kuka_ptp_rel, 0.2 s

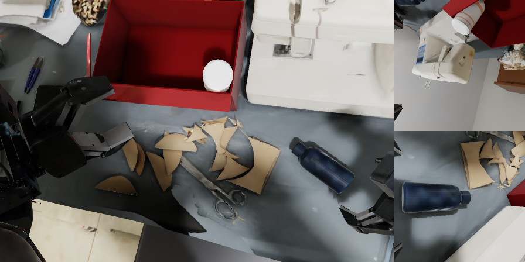R joints 56 -56 -29 -131 -15 28 49, 262 -332 65, 26 51 -82, 89 -46 0, 98. L joints 35 16 -14 -163 117 6 53, 276 31 310, 68 -68 -27, 37 0 93, 90. Camera 182 -169 713, 19 22 -96, 21 -96 -18

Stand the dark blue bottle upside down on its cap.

R: PTP_REL {A1 -1.82, A2 -0.71, A3 3.27, A4 1.17, A5 -0.14, A6 -0.41, A7 -1.64}
R: GRIP(87.1)
L: GRIP(89.7)
